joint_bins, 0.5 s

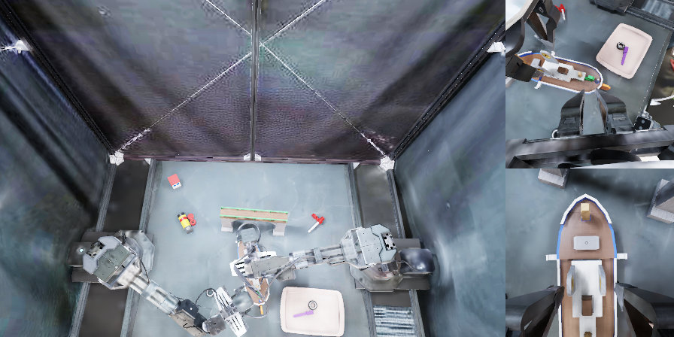R joints 8 21 -6 -16 74 90, -26 -7 109, 26 5 -97, 24 -97 1, 54. L joints -34 18 14 55 52 -102, -144 7 96, 39 -60 -70, -83 -55 1, 21. Camera -222 6 1251, 44 0 -90, 2 -100 1

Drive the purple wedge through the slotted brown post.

128 127 129 128 128 128 210 128 128 128 128 128 128 86
